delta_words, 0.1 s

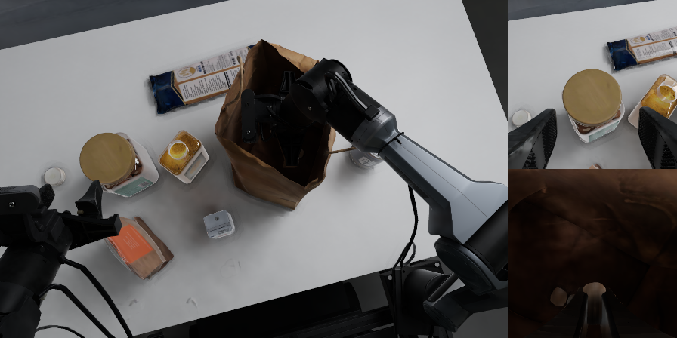R 56 652 187, -17 98 4, -1 -5 100, 8. L -244 495 50, -5 71 70, 100 0 6, 60. Camera 791, 2 99 17, 100 -2 0

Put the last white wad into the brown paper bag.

R right 23 down 18 near 1 tipaway 5 cw 7 tipright 9 close 4 L right 0 tipaway 0 open 1
